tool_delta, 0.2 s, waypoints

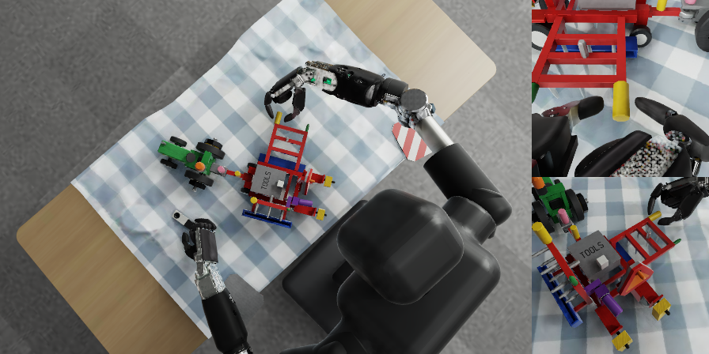R 37 1045 277, -21 56 -80, -97 0 26, 29, tips 17 23 145, -1 78 139, -2 40 81, -17 39 79, -33 39 78. L -208 1087 -31, -55 71 43, 61 -1 79, 40, tips 7 19 147, 21 83 137, 14 40 79, 28 40 75, 44 41 72. Camera 1104, 0 99 10, 100 0 0

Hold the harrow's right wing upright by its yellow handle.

R500499500500500500498t500500500m500500500 L497501502500500500497
